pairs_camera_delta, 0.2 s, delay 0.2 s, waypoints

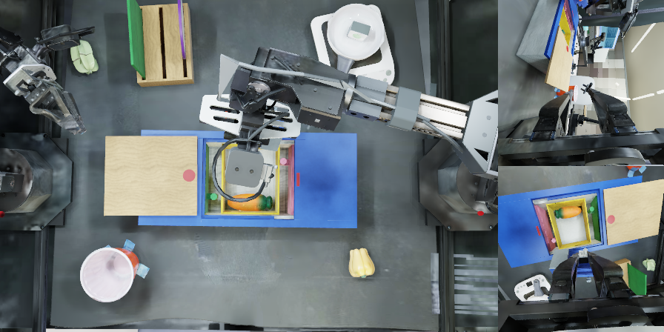R -8 -48 674, -12 32 94, -98 -16 -7, 16. L -294 -67 668, 71 69 17, 15 9 -99, 30. Camera 848, 1 -6 -100

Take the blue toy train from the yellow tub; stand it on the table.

R: position x=+3 y=-40 z=-6 rotation rx=-20.4 ry=-6.3 rz=+6.1 grip=-16 | L: position x=+0 y=+1 z=+1 rotation rx=-0.2 ry=+0.1 rz=-0.2 grip=-1
